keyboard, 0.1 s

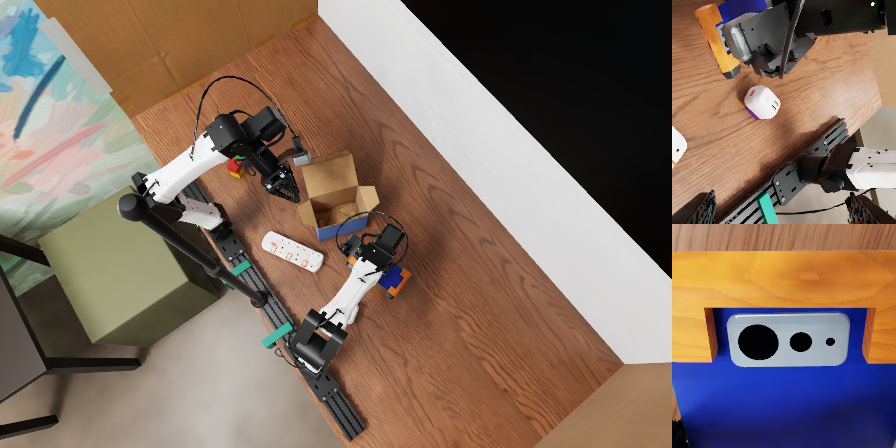R 125 1224 271, 7 98 20, 60 -20 77, 76. L -91 994 397, 61 60 -51, 11 -71 -70, 46. Camera 1349, 1 95 31, 100 -1 0

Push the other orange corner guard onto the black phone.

R> d6 f9 s3 k1 e2 j1 x41
